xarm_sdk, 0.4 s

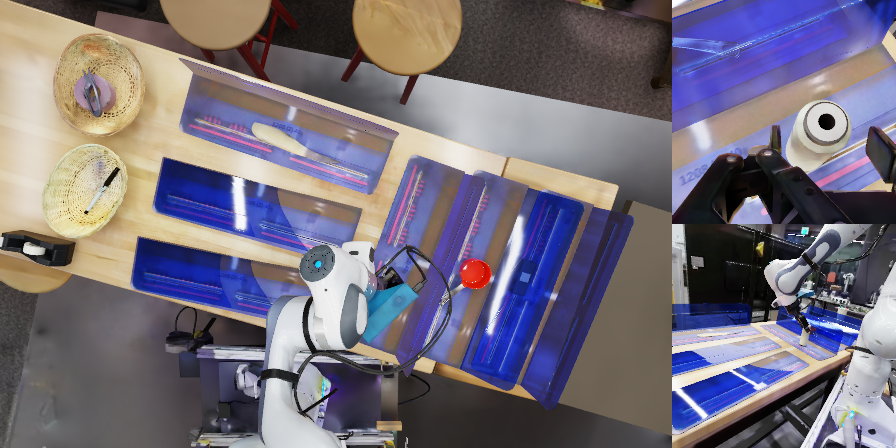R 308 -229 97, -46 -43 -78, -70 72 1, 64. Camera 650 -110 1101, -16 0 -99, 0 -100 0
arm.set_servo_cartesian([308.0, -228.6, 97.2, 179.5, -38.9, -135.6])
arm.set_gripper_position(628)

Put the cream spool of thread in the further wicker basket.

arm.set_servo_cartesian([307.0, -236.0, 95.6, 179.9, -39.9, -134.9])
arm.set_gripper_position(622)
